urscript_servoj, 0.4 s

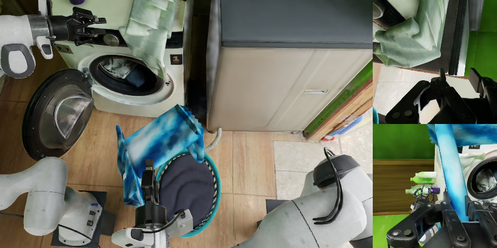R joints 89 0 25 -106 -78 76 17, 55 91 961, 98 13 -13, -13 -3 -99, 24. L joints -87 -72 58 -132 28 146 118, 524 299 970, 43 -83 -34, 16 -30 94, 42. Camera -146 -19 1693, 41 2 -91, 5 -100 0
servoj([1.5563, 0.0082, 0.4313, -1.8503, -1.3694, 1.3336, 0.3011]) # right
rq_move(186) # right
servoj([-1.5104, -1.2535, 1.0159, -2.3011, 0.4801, 2.5416, 2.0534]) # left
rq_move(133) # left

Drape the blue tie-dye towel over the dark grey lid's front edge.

servoj([1.5447, -0.0656, 0.4200, -1.9181, -1.3632, 1.3929, 0.2928]) # right
rq_move(255) # right
